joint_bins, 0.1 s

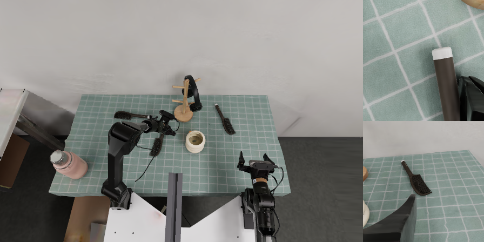R joints -2 0 2 5 21 0, 175 -299 210, 94 -3 -35, -4 -100 -3, 100. L joints -26 120 -59 -14 9 16, 379 107 17, 34 -22 -91, -48 -88 4, 0. Camera -131 20 1099, 47 1 -88, 3 -100 1

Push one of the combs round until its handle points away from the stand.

128 128 128 128 128 128 255 129 130 122 135 133 130 0
